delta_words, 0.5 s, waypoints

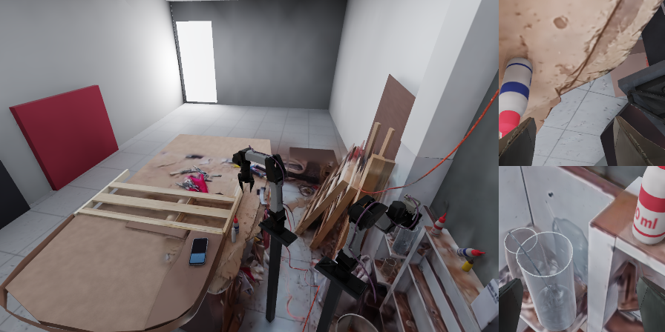R 851 841 905, 91 7 41, 41 0 -91, 67. L -18 864 1175, 1 100 -1, 99 0 14, 44. Camera 1064, 0 50 86, 100 0 0

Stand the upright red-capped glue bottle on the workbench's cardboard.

R right 86 up 7 near 23 tipaway 1 cw 9 tipright 3 open 1 L right 0 tipaway 0 close 1
